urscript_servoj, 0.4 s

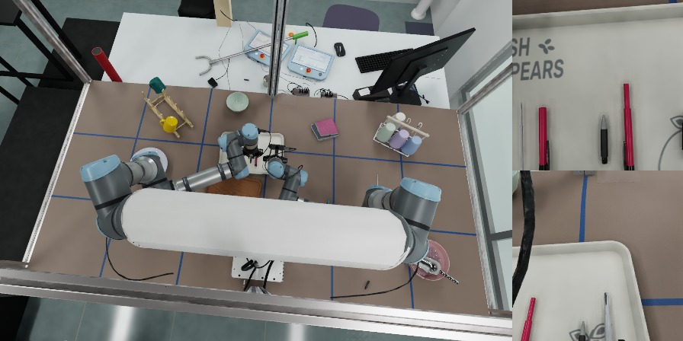R joints 23 -49 87 -77 71 75, 521 -53 89, 57 -1 -82, -2 -100 0, 19. L joints -37 -137 -80 -93 -115 -63, 513 82 85, 0 -1 -100, -2 -100 1, 20. Camera -146 8 1650, 35 2 -94, 8 -100 1
servoj([0.3960, -0.8548, 1.5185, -1.3356, 1.2392, 1.3012]) # right
rq_move(199) # right
servoj([-0.6392, -2.3985, -1.3959, -1.6250, -2.0021, -1.0924]) # left
rq_move(197) # left

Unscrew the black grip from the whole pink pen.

rq_move(198) # right
servoj([-0.6412, -2.3929, -1.4075, -1.6153, -2.0028, -1.0917]) # left
